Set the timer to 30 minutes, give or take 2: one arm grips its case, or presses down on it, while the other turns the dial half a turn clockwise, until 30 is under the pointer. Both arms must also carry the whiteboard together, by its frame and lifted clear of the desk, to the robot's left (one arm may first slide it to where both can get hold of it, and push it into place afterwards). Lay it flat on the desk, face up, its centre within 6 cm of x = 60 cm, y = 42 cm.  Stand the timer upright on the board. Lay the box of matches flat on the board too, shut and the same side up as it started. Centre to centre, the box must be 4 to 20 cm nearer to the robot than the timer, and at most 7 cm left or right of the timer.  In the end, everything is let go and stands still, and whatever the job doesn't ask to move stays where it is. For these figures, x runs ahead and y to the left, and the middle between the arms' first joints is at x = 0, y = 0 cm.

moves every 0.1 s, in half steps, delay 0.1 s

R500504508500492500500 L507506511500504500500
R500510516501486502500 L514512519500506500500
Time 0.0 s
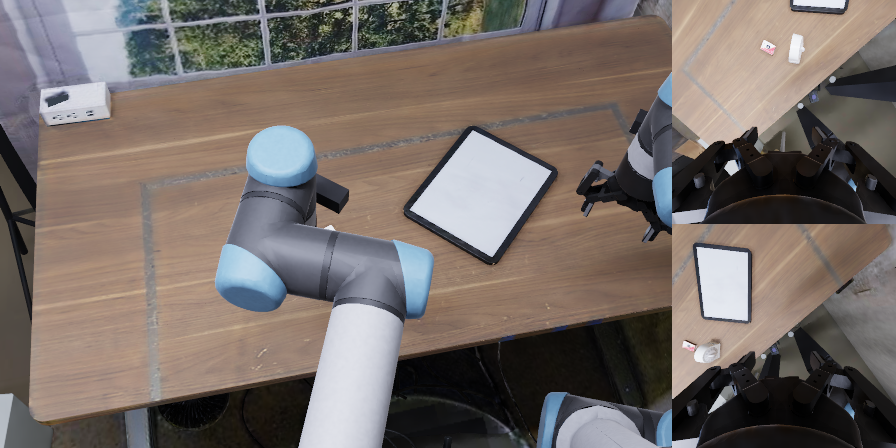C558 R607739401499600499586500450085 L485735377498600503586503448085

R503524543502464501500 L534530547501516498500
R505536565505446503500 L551546573501524496500
R506552592507422504500 L572566603502534493500
R508566612508406506500 L588580625502542493500
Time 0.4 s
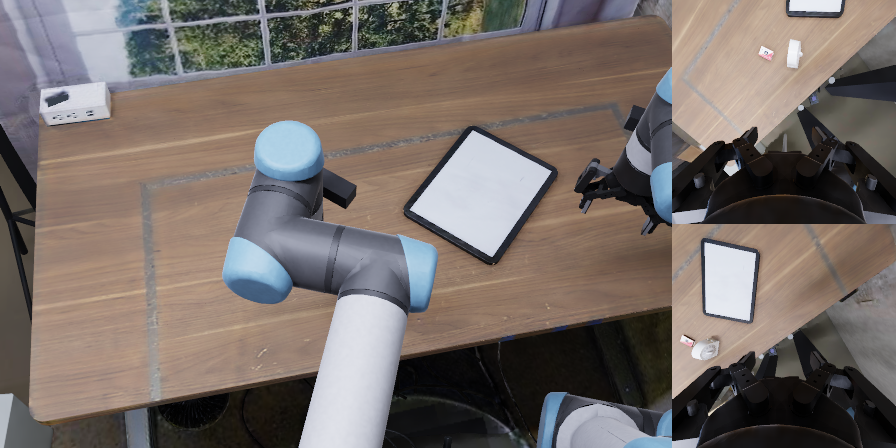C558 R607741405499600500592501461085 L488737382499600504583502444085

R507576625508394506500 L601592640502546493500
R507580633508388508500 L607598649502550491500
R508582637508384508500 L611602654502550491500
R509582639510382508500 L611602656504552491500
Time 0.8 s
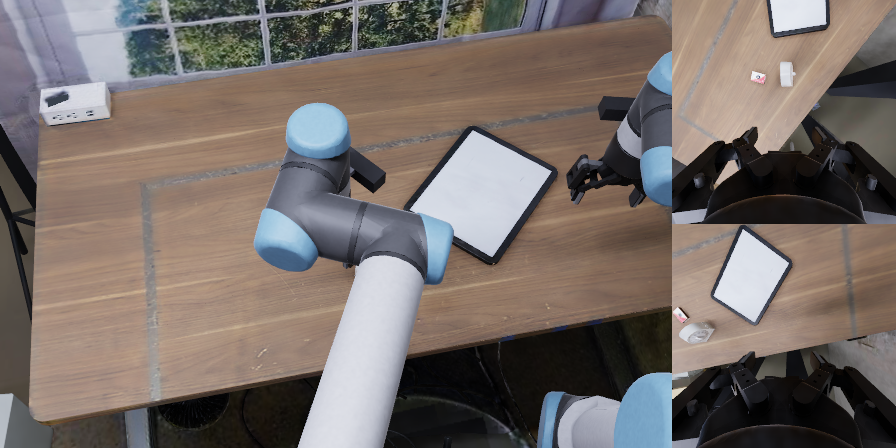C558 R608749420496600502600504502085 L499747399503600505571501430085

R509582640510382508500 L612602658504552491500
R509582640510382508500 L614602658504552491500
R509582640510382508500 L614600658504552491500
R509584640510382508500 L614600658504552491500
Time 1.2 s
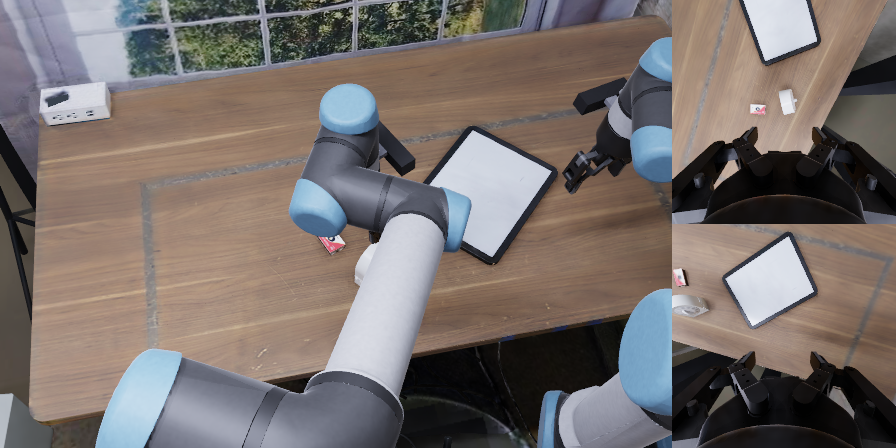C558 R609758437491600503587506549085 L513759418508600505554500416085

R509584640510382508500 L614602658504552491500
R511584640510380508500 L612602658504552491500
R511584640510380508500 L605596650504548493500
R511582640510380508500 L598590639502546493500
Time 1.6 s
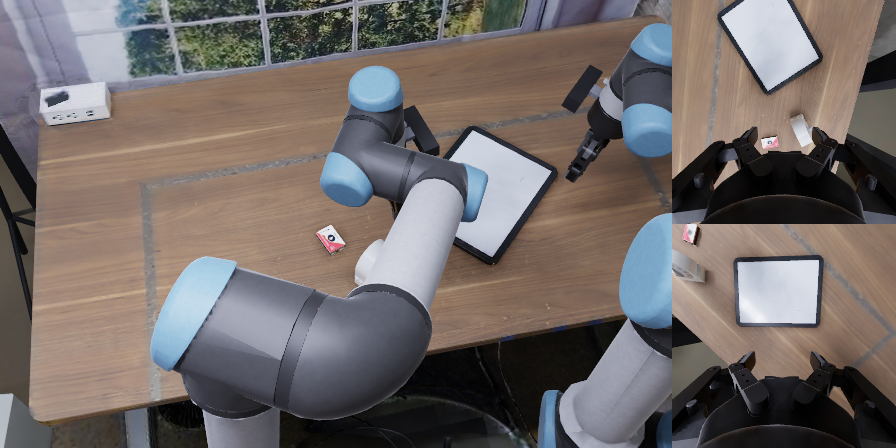C558 R610768454487599502552505585085 L526770437513599504535500406085

R509578632510388508500 L580574611503536495500
R509574624510396506500 L562558585501528496500
R506560598508416506500 L541540553501518498500
R504548576505436505500 L525526531499512498500
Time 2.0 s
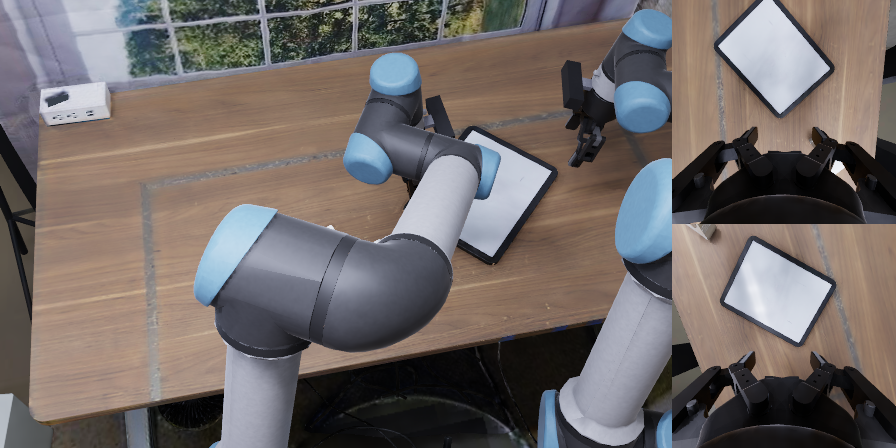C558 R612778472484599499503502600085 L537780453516599503518500402085

R501532548503458503500 L512516515499506498500
R499520527501476502500 L506510507
R497512513500486500500 L503506503
R497508505500494500500 L502506501
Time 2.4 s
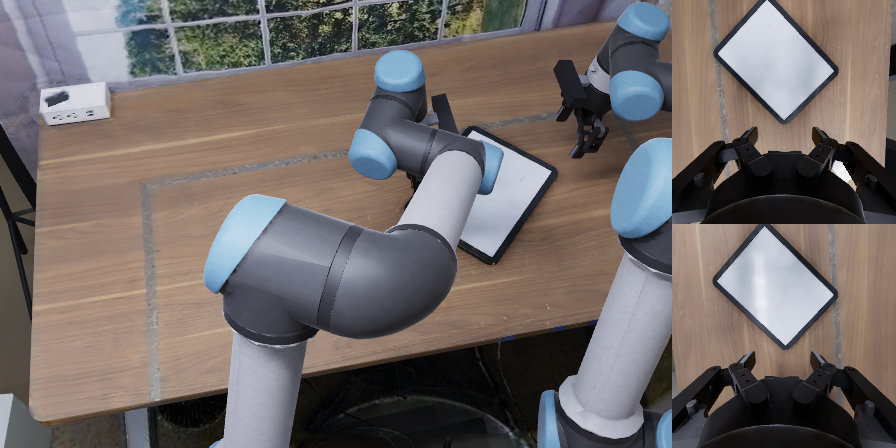C558 R613781478483599498486500599085 L538781455517598503516500401085

R496506501 L500504500
R498504499 L500504500
R498504499 L500504500
R498504499 L500504500
R498504499 L500504500
R498504499 L499504498
R499504498 L499504498
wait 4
R502510499 L498510499499500502500
R502518499499500496500 L496520499499500504500
R506544500500500492500 L493546498499500511500
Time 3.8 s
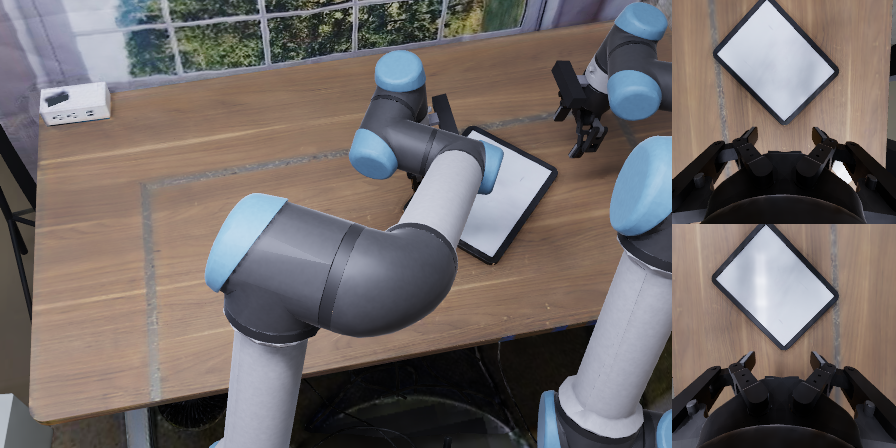C558 R612782478483599498485500599085 L539782455517598503516500401085

R511568501502500485500 L489570499498500515500
R516596504502500479500 L487596497496500522500
R518616505503500474500 L485616498495500526500
R516618504504500476500 L485618498497500526500
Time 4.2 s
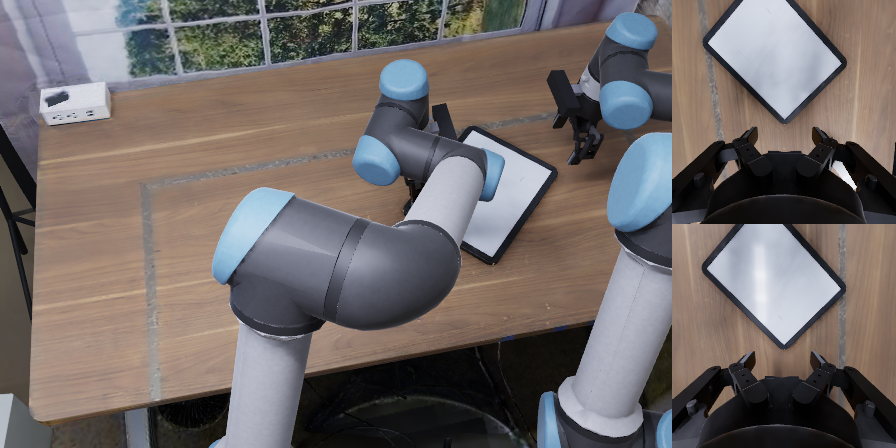C558 R614791478490599498484500599085 L537791455510599501516500401085

R516616504502500479500 L487616497496500524500
R511596501502500483500 L491596498498500517500
R506578500501500489500 L493580498499500511500
R504556499500500494500 L497556497500500506500
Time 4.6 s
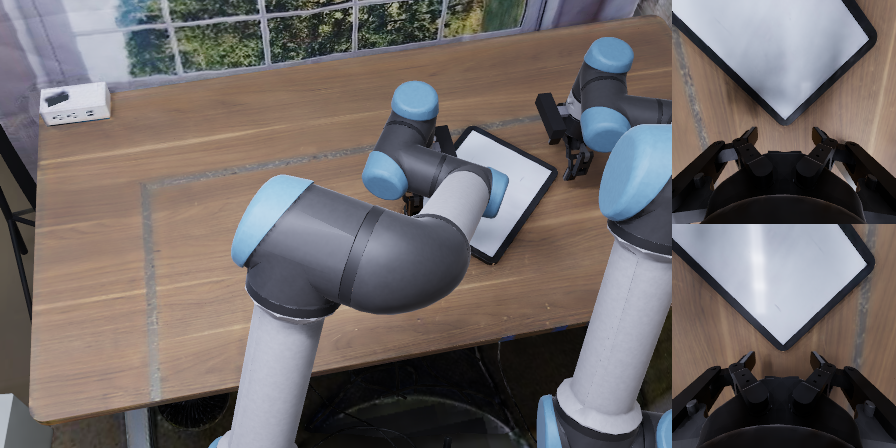C558 R616804479498600499484500599085 L536804455501600500516500401085

R502540499 L499540498
R499526498 L499524498
R499514498 L499514498
R499508498 L499508498
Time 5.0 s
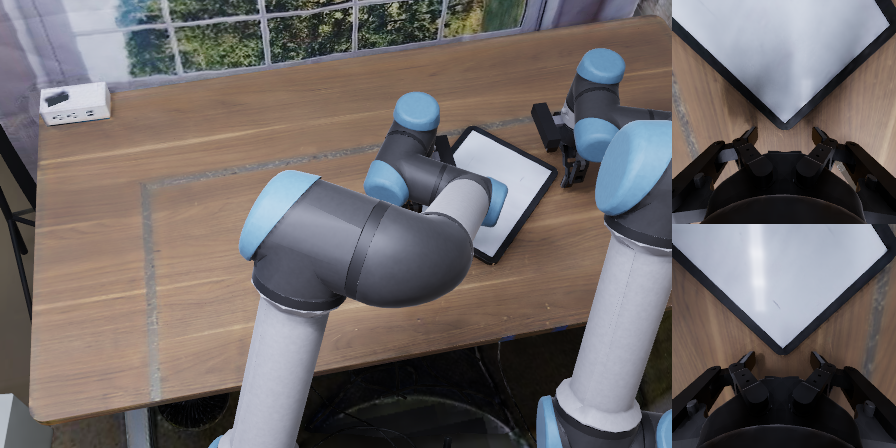C558 R616808479500600500484500599085 L535808455500600500516500401085

R499504498 L499504498
L502502499
L502502499
hold
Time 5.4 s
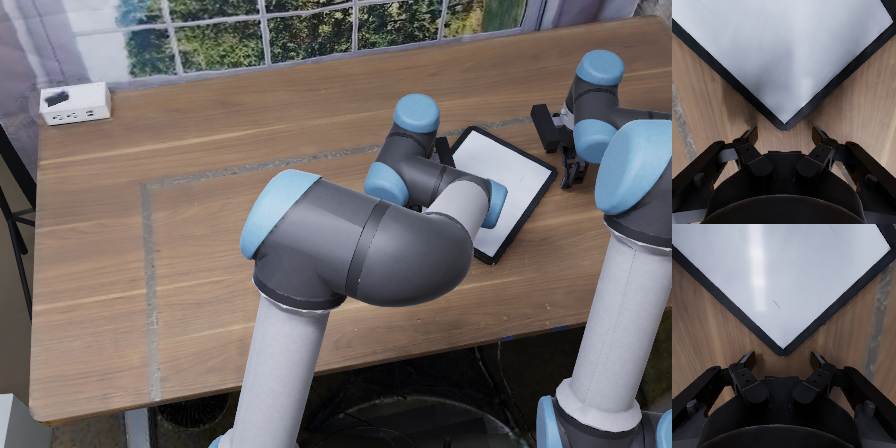C558 R616809479500600499484500599085 L535809454500600500516500401085

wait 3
R502500499500500500464 L501498502500500500464
R504500499500500500464 L502498501500500500464
R500500500500500500464 L504498501500500500464
R498500499 L509498502
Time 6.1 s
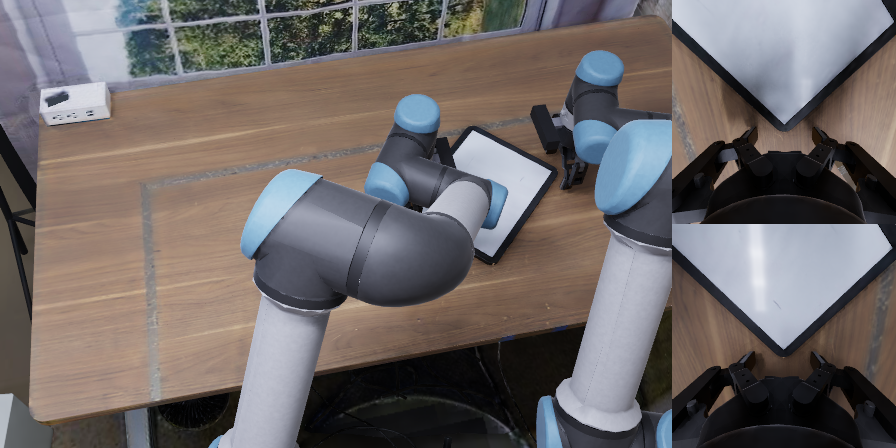C558 R616809479500600499484501599080 L535809454500600500516500401079

R491498498500500500474 L511496503500500500476
R487498499500500500488 L516494504500500500492
R485498498 L516492506
R483498498 L518490505
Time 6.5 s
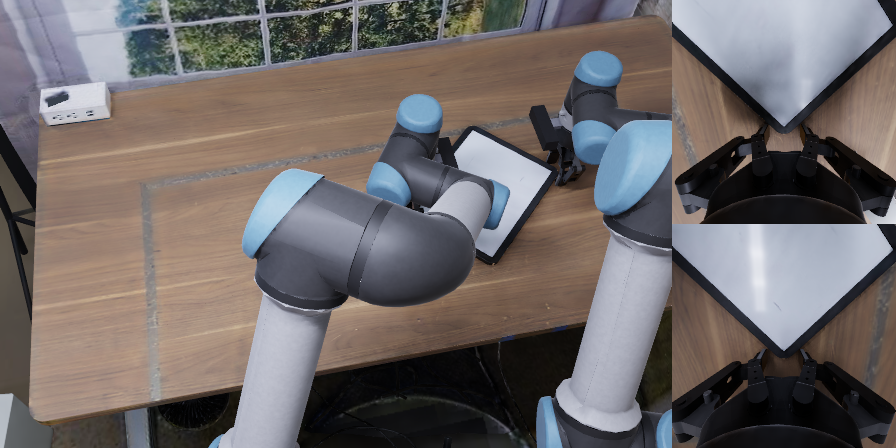C558 R615809478500600499484501599049 L537809454500600500516500401049

R487498497 L514492505
R487498497 L514492505
R489496497 L514490505
R489494497 L514488506
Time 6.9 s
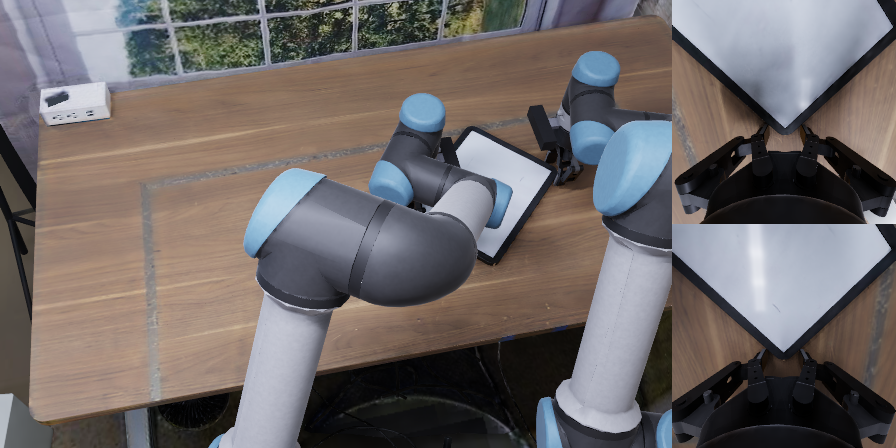C558 R614809479500600500485500599049 L537809454499600499516500401049

R489480497 L514472506
R489464497 L512458507
R489446497 L512438507
R489432499 L512422507
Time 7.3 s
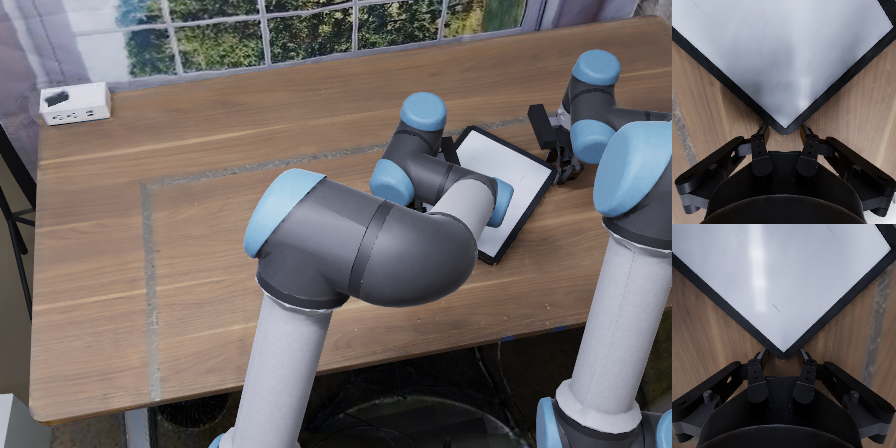C558 R614808478500600499485501599049 L537808454499600499516499401049

R489434499 L513422509
R489440499 L513428509
R489456499 L513444509
R489470499 L513460509
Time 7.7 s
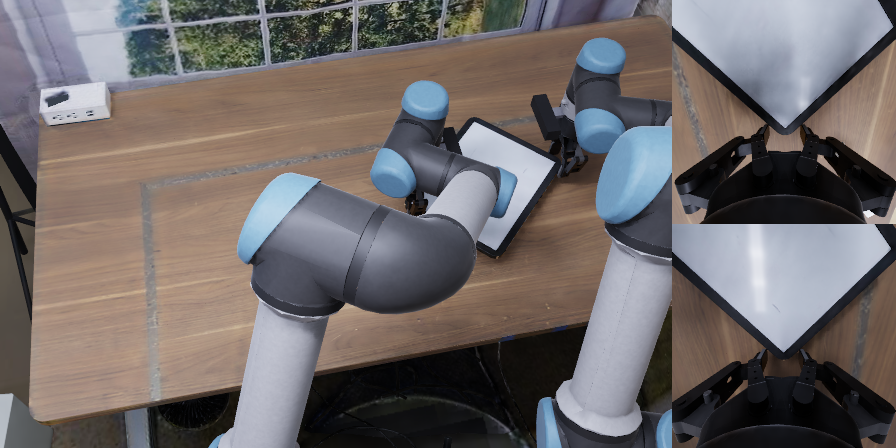C558 R614800478500600499485501599049 L537800454499600499516499401049

R489482499 L512470507
R489488499 L512476507
R489492499 L512480507
R489492499 L512482507
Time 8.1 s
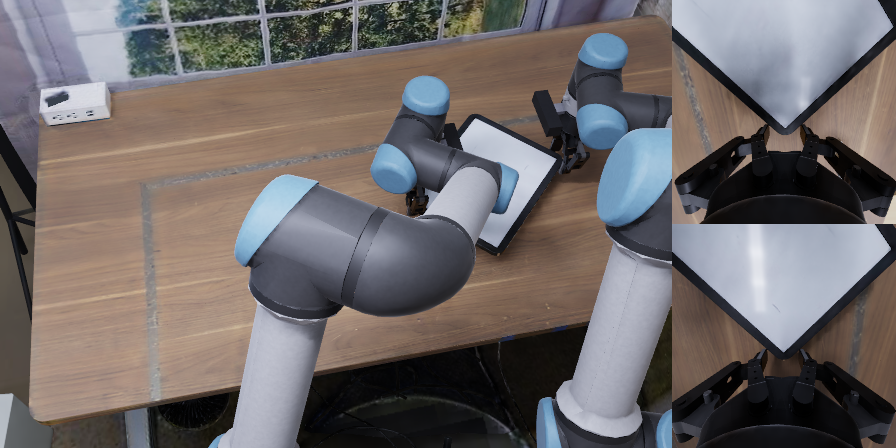C558 R614799478500600499485501599049 L537799454499600499516499401049

R489492499 L512482507
R489492499 L512482507
R481488497501498502460 L506482507503500497460
R474486495501498502460 L499484504503500497460
R452474490501498502460 L477472500503500497460
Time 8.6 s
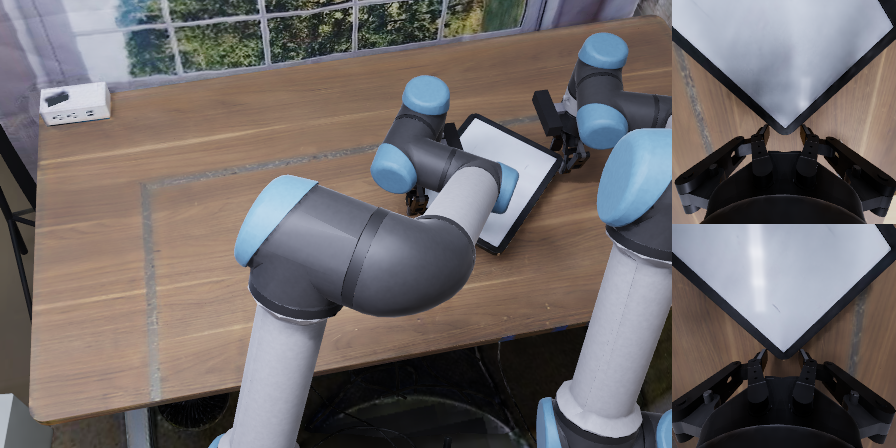C558 R614798478500600500485500599049 L537799454499600499516499401049

R434464485 L457460495
R402448477501498502460 L426442487503502497460
R376434472501498502460 L402428481501502498460
R350422466501498502460 L375414474501502498460
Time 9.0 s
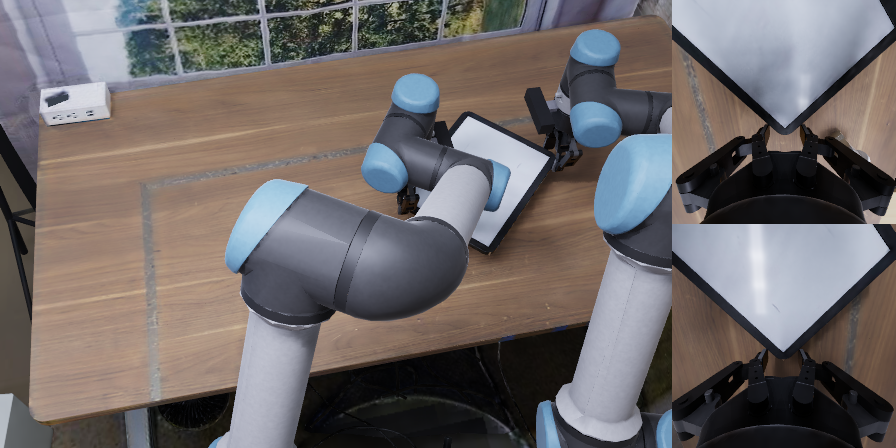C558 R607794477501600500485500599046 L530795453499600499516499401048

R330412463 L355406471
R317414459 L342408467
R308418457 L330412463
R299430453 L324426461
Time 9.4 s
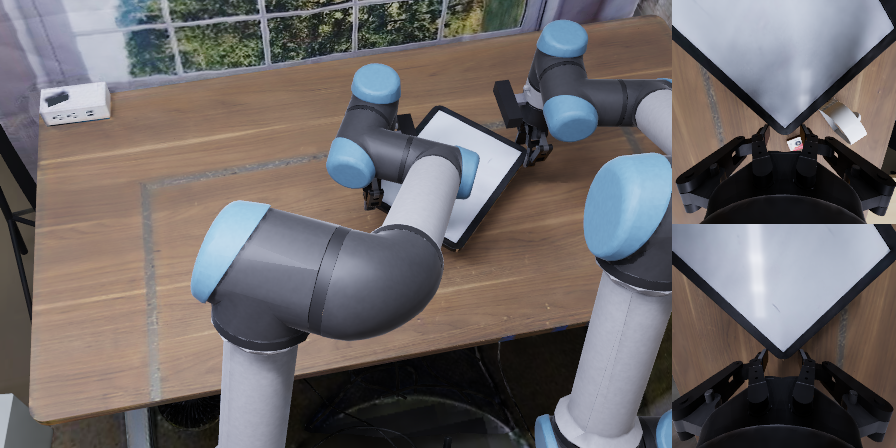C558 R591786474501600500485500599046 L513787450498600499516499401048

R294442453 L319438460
R290458452 L314456457
R287470450 L312468458
R285480449 L310478457
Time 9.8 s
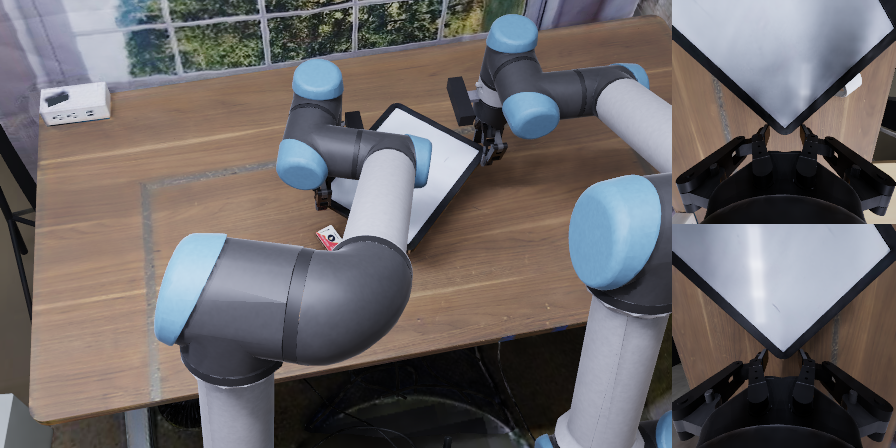C558 R565779468501600500485500599046 L487780444499600499516499401048

R285488449 L307484455
R285496449 L308492457
R287502450 L310498457
R294512451 L314510457
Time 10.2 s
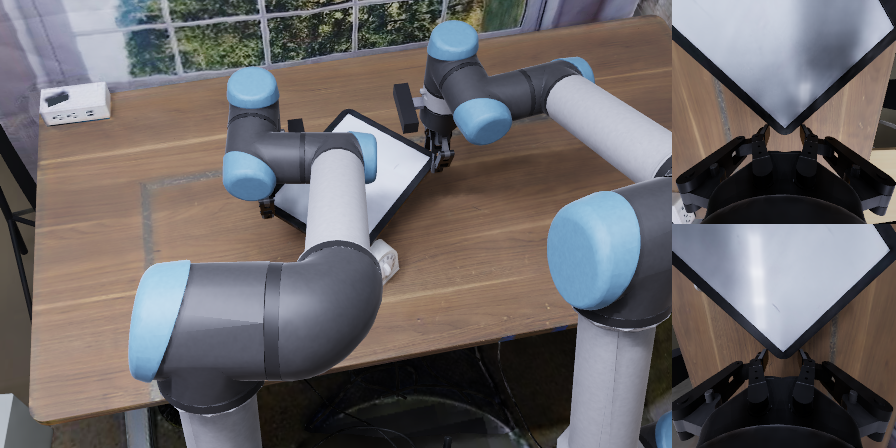C558 R541778463501600500485500599046 L463779438499600499516499401047

R298522452 L319520460
R304536452 L326534464
R311548454 L331546467
R316558455 L336556468
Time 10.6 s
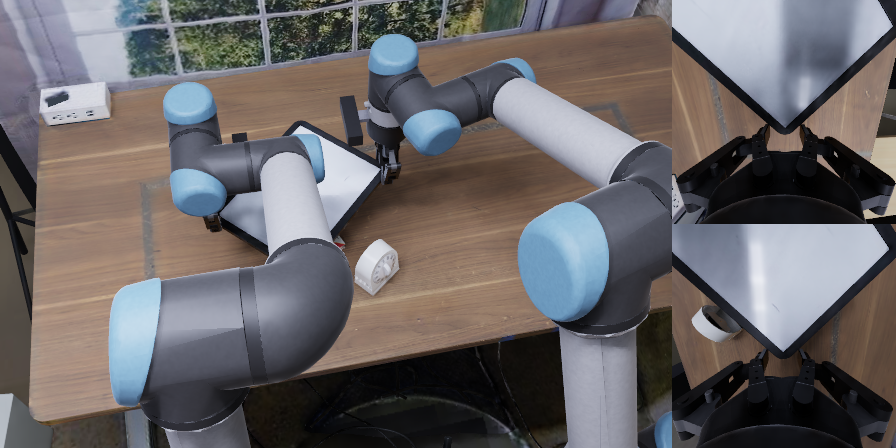C558 R518782458501600500485500599045 L441783433499600499516499401047

R320564456 L340564469
R322568455 L343568470
R322572457 L343572470
R327572458 L347572471
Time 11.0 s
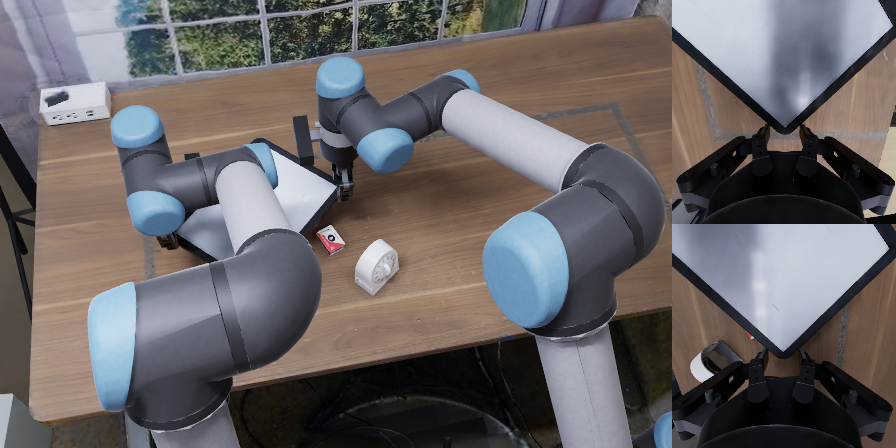C558 R498790453501600500485500599045 L421791428499600498516499401047

R329572460 L349572473
R344568462 L365568475
R359564464 L378566479
R386556469 L405558485
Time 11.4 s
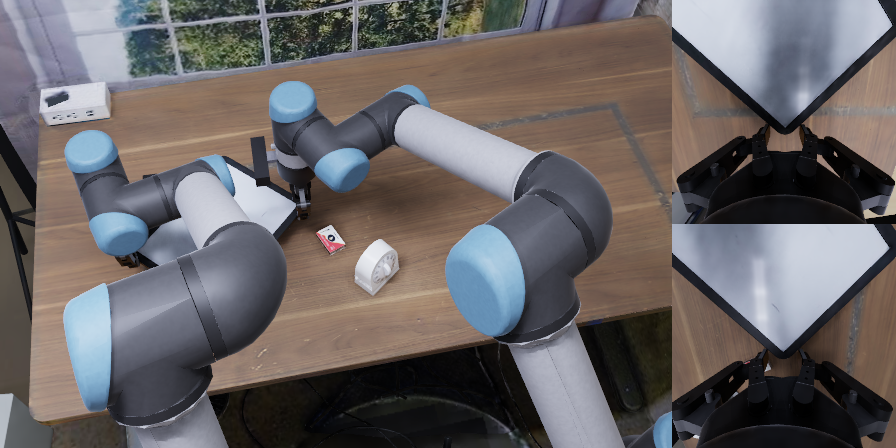C558 R480799449501600500485500599045 L403800424499600499516499401046

R408548473 L426552489
R435538481 L453540494
R455528485 L471532500
R468518488 L486522504
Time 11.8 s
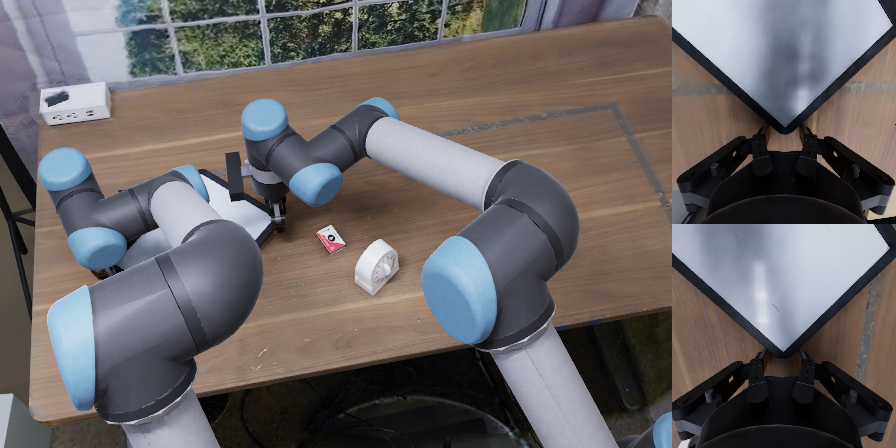C558 R471806447501600500485500599045 L394806422499600499516499401046

R477510492 L495514505
R481502493 L500508506
R484498494 L502502508
R486496494 L504500507
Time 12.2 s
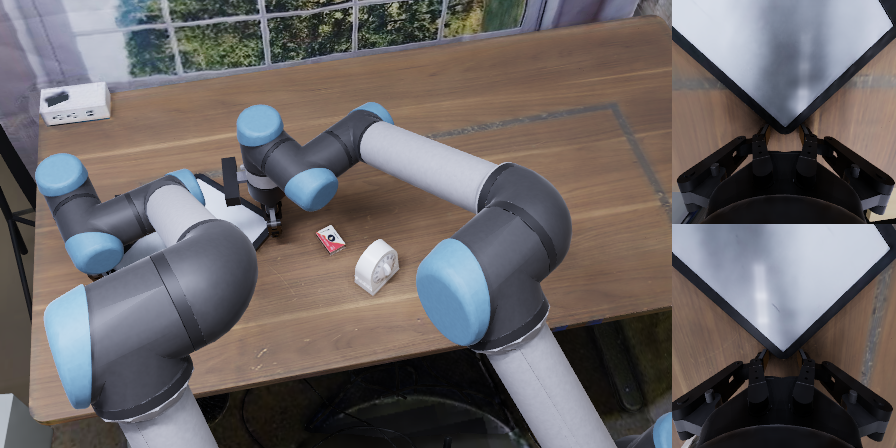C558 R470808447501600500485500599045 L393808422499600499516499401046

R486494495 L504498507
R486494495 L504498507
R486494495 L506498507
R486494495 L506498507
R486494495 L506496507
R486494495499500502516 L506498507501500498539
R486492495499500502516 L506498507501500498539
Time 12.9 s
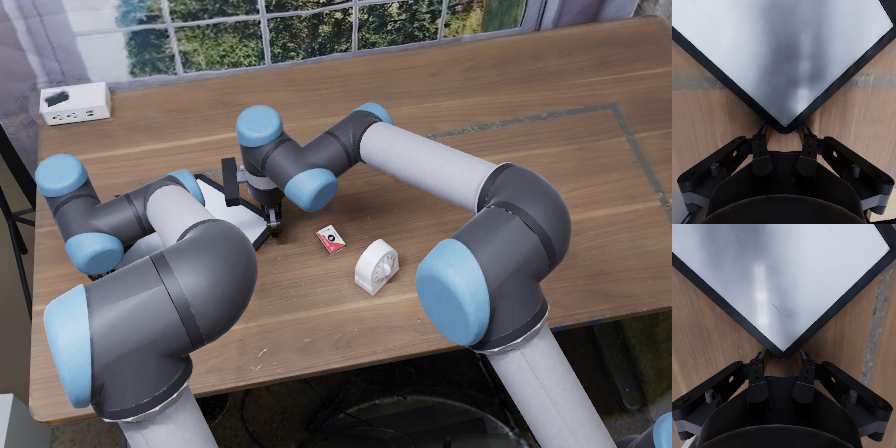C558 R470808447501600500485500599045 L392809422499600499516499401046

R486492495499500502516 L506498507501500498539
R486492494499498502516 L506496507501502498539
R486494494499498502517 L506496507502502499536
R491496496 L504496505502502499520
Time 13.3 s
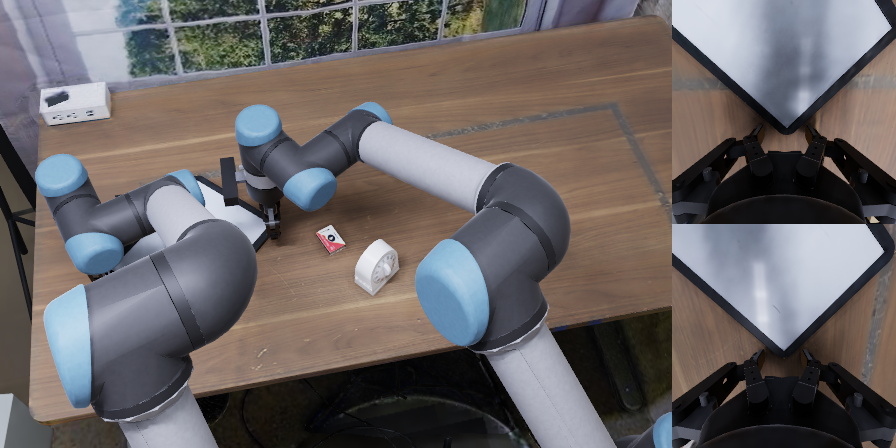C558 R469807446501600500485500599061 L393809422500600499516499401080

R493496498 L501496504502500499505
R496496499 L501496504
R496496499 L501496502
R498496499
R498496501
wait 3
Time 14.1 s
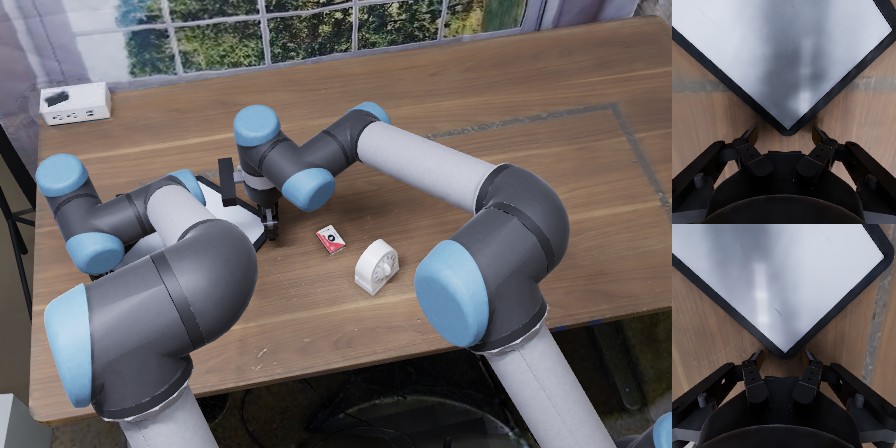C558 R469807446501600499484501599061 L393808423500600500516500401085

R498494501 L498492501
R498488501 L498488501
R510468499501502504500 L513472501500504500500
R522448496502504506500 L527456499500506500500
R554420492506508513500 L564440499500514500500
R584398488507512519500 L599428498500522500500
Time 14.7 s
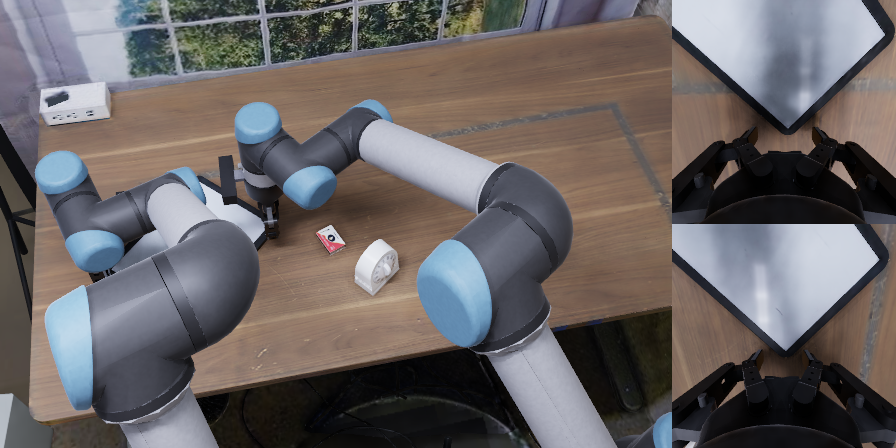C558 R469804446500600499485501599061 L394806423500600500515500401085

R616384483509518525500 L638426496498530501500
R639376479510522530500 L666426494498536501500
R657376476512526536500 L687430493498540501500
R669380473514528542500 L697432492500542500500
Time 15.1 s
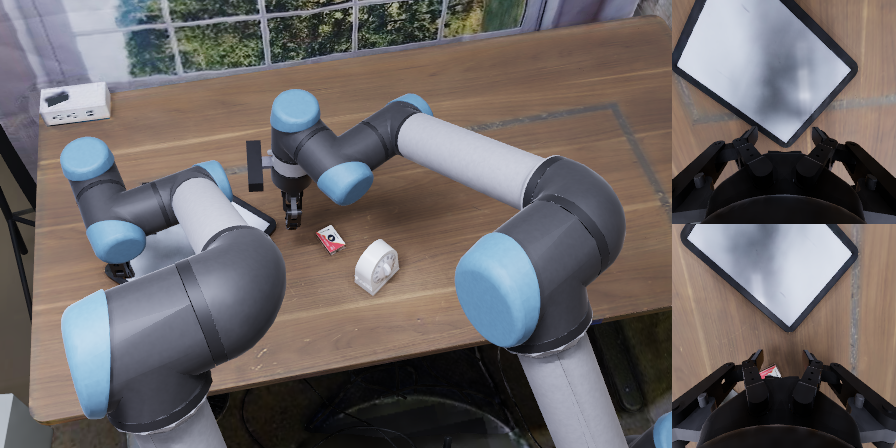C558 R481792444490600503491496600061 L409797423500600500504500400085

R678394470516534552500 L703432490500542500500
R684408468518540559500 L705432490500542500500
R692428468523548570500 L705434490498542501500
R698442467525554578500 L705436490498544501500
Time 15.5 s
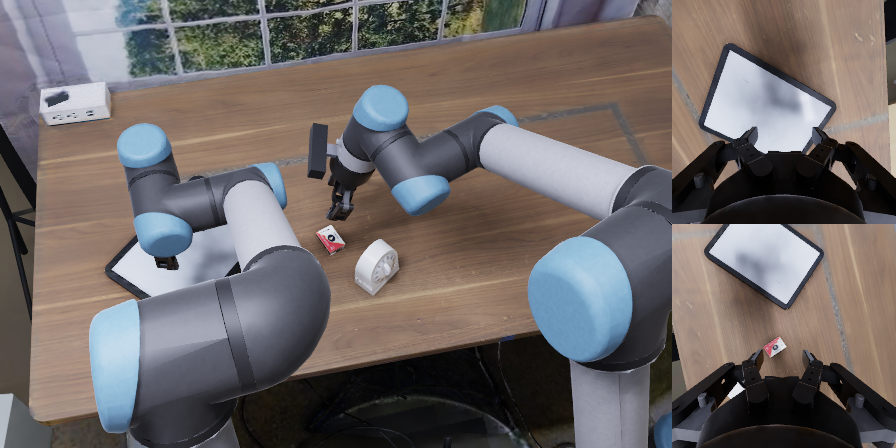C558 R505778440469594513509490599061 L436787422500600500485500401085

R704452465527558584500 L706444489498544501500
R707456462528560588500 L706452489498544501500
R709458460529560590500 L708470489500544500500
R709458460531560591500 L710484488500544500500
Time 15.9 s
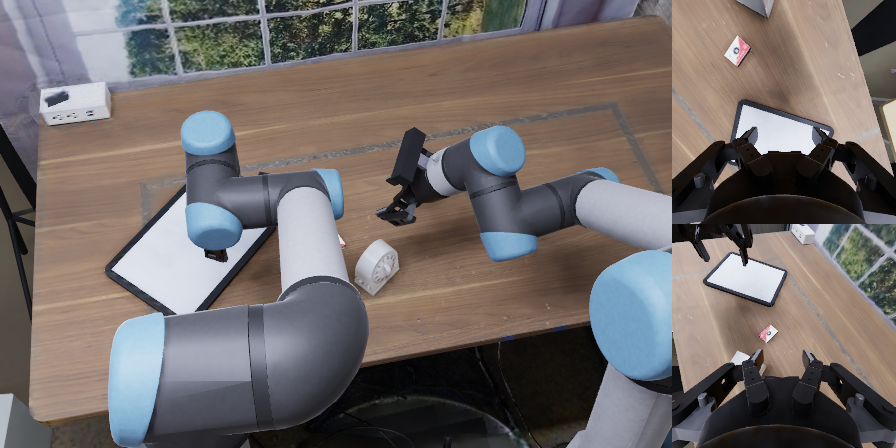C558 R529773438444576533537487592061 L461780422500600500467500406085

R696460459530558585500 L712498488500546500500
R684460460528554579500 L714506487498546501500
R646466464521542563500 L715510489498546501500
R612474471516532550500 L715514489498546501500
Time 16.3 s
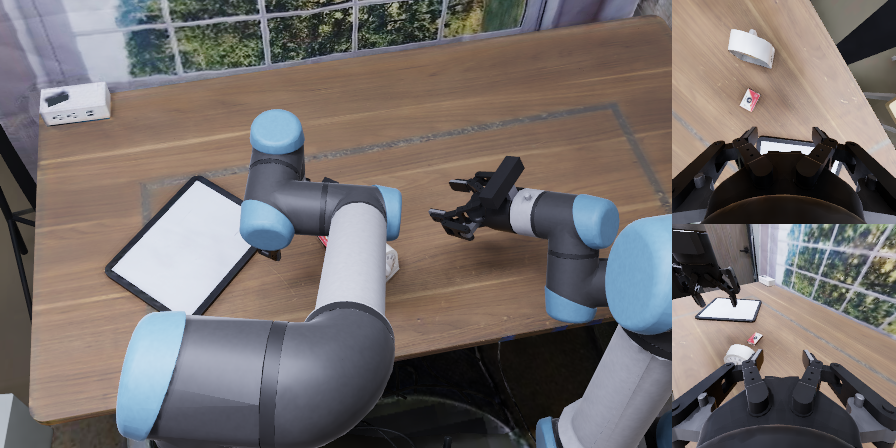C558 R553769434432548556561495579061 L486780421500600500450500413085

R573482478511522532500 L703514490500542500500
R544490486505512519500 L690514491500540500500
R523494492503508510500 L651512492500532500500
R511498495 L618508493500524500500
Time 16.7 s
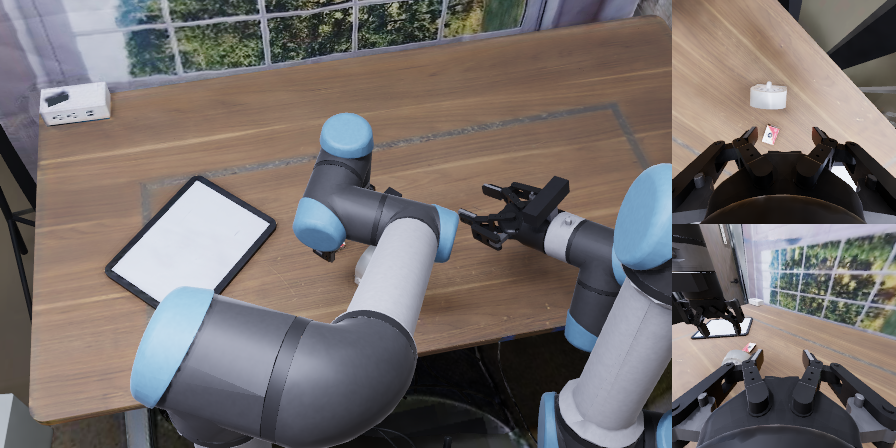C558 R561767432432537563568500573061 L510781420500600500436500423085

R505498496 L577508493500516500500
L546506496500510500500
L524506498
L512506499
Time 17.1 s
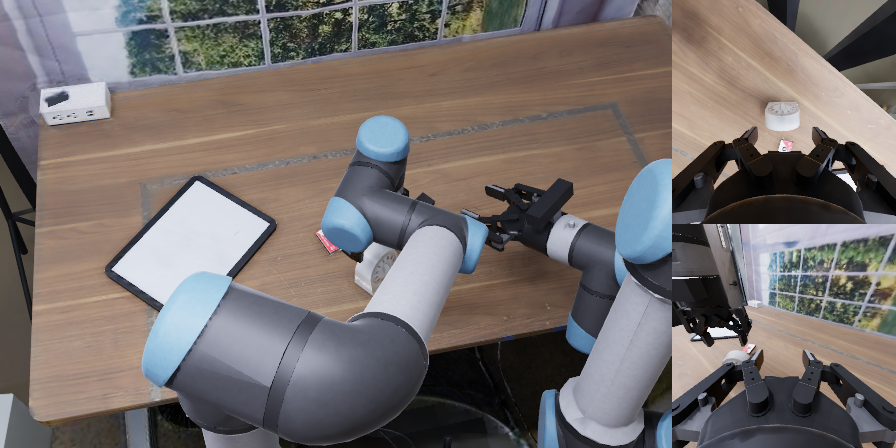C558 R561766431432536564568500573061 L519782419500600501431501428085

L506506498
L504506499
L502506499
L500504500
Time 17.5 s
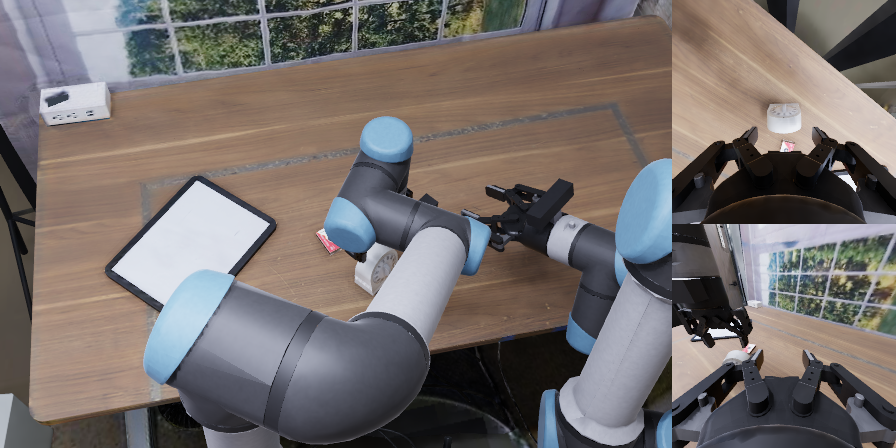C558 R562766431432536564569501573061 L520782419500600501431501428085

hold
hold
hold
hold
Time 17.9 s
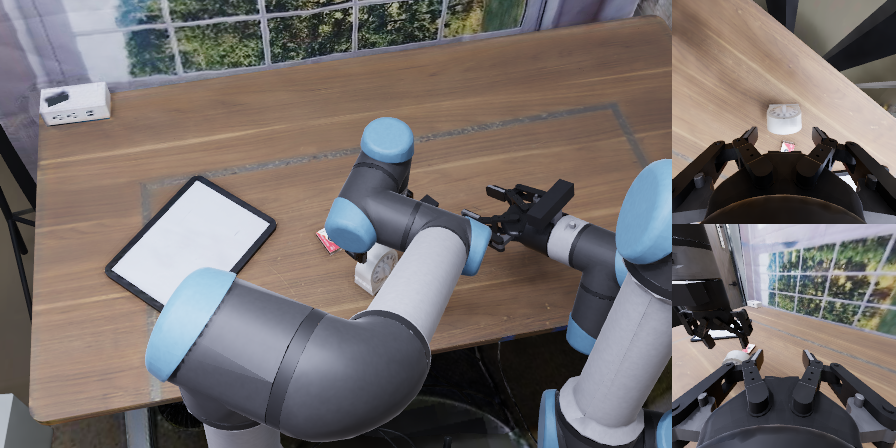C558 R562766431432536564569501572061 L520783419500600500430500428085

hold
R500500500500500500469 L498506501
R500500500500500500469 L499512502500498500500
R500500500500500500469 L499532502500496500500
L499548504
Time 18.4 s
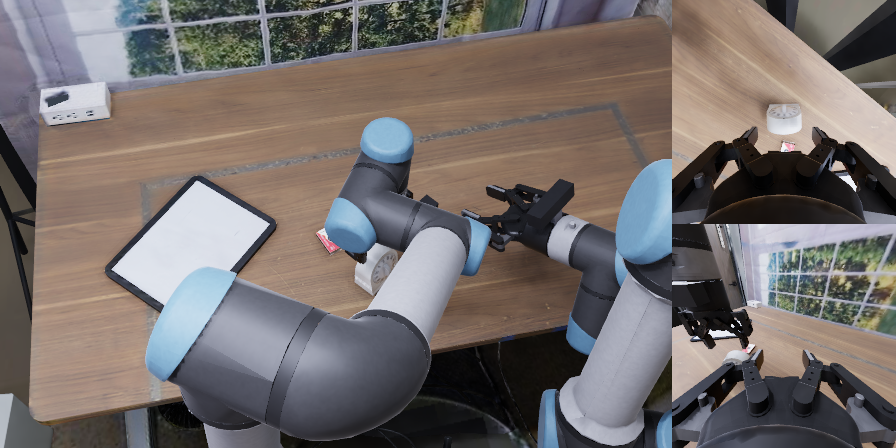C558 R562766431432536564569501572052 L520783419500600500430500428085

R500500500500500500478 L499566504
R500500500500500500493 L501578502
L501580502
L500580500
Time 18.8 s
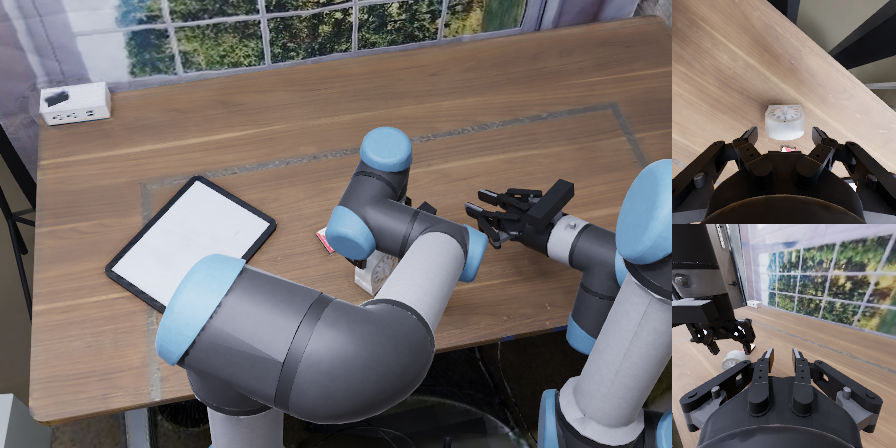C558 R562766431432536564569501572030 L520791420500600500431500427085

L500570500
L499562498
L499546498
L499534498
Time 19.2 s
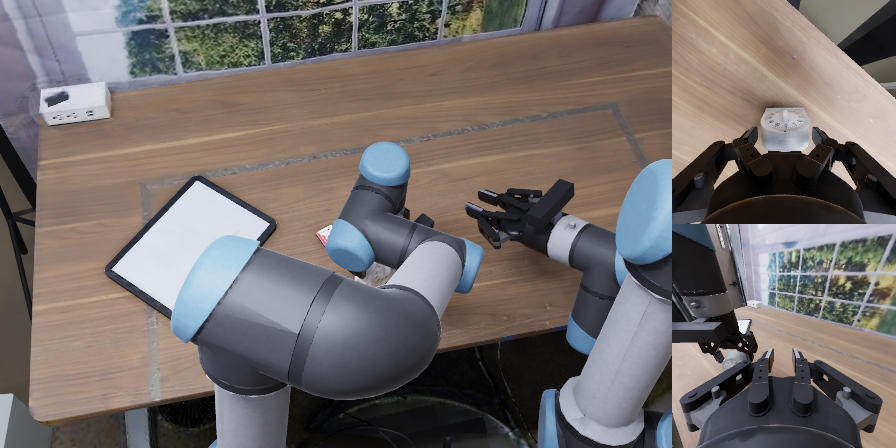C558 R562766431432536564569501572030 L520799420500600500431500427085

L499522498
L499514498
L500508500
L500504500
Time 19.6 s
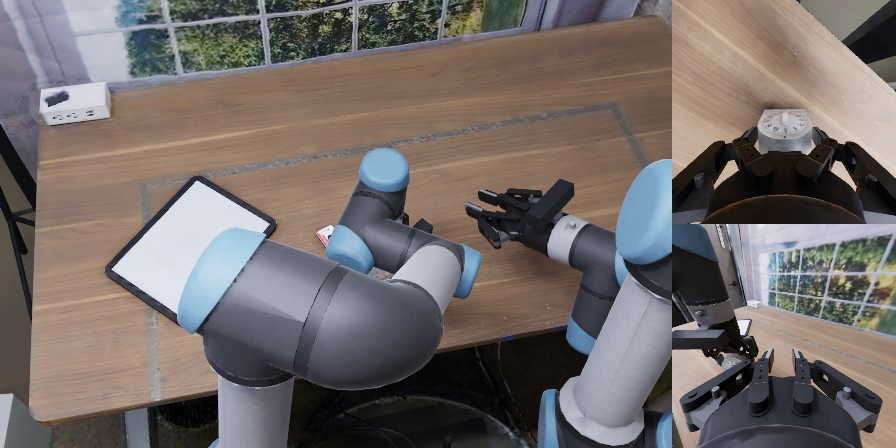C558 R562766431432536564569501572030 L520802420500600500431500427085

hold
hold
hold
hold
L500490500500498500460
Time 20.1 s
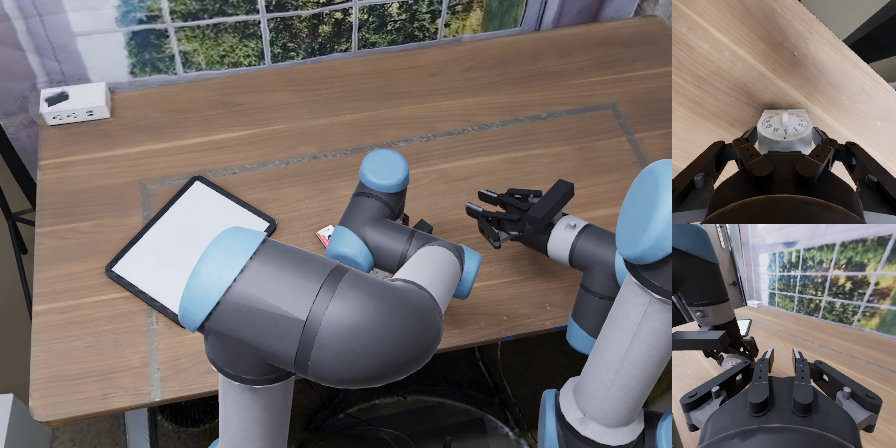C558 R562766431432536564569501572030 L520802420500600500431500427085

L500480500500498500460
R491502498 L500474500500498500460
R482502497 L500468500
R450506493 L501462502500500500460
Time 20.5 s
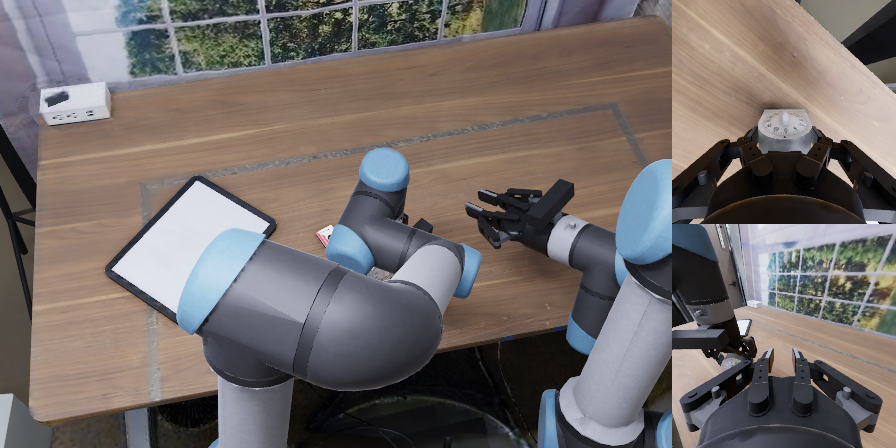C558 R562766431432536564569501572030 L520801420500600500432500427076

R422510486 L499458502500500500460
R385514480 L483442515497500497460
R356516473 L469426525496500495490
R336518470 L443418542491502490490
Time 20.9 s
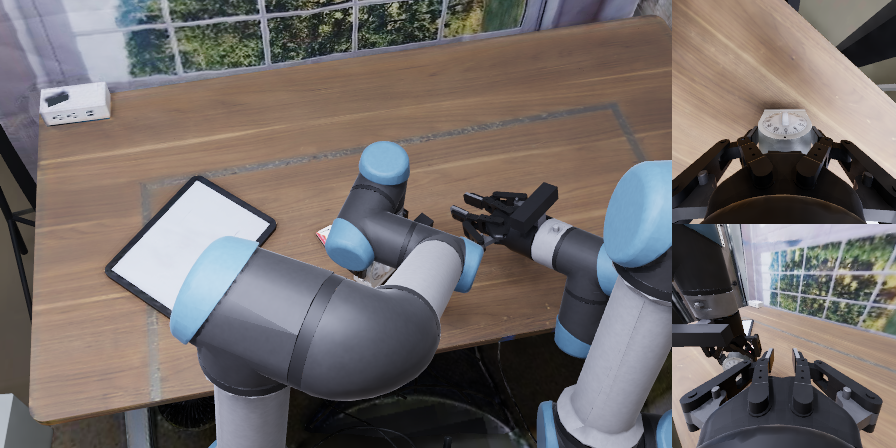C558 R553767430432536564569500572030 L519797420500600499432499427077

R323518466 L422412557488502485490
R318518465 L406414567485502481490
R318520465 L397416572484502479490
R332520471 L411432562485502483490
